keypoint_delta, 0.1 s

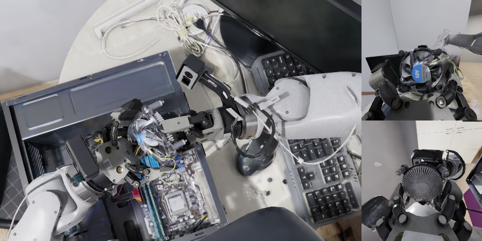R -42 830 160, -93 -24 -26, -22 97 -13, 98. L -36 821 167, 78 -43 46, 50 0 -86, 116. Camera 1277, 0 97 22, 100 0 0

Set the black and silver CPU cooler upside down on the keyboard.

R499499500493537496509463506 L500500500502500496498500504
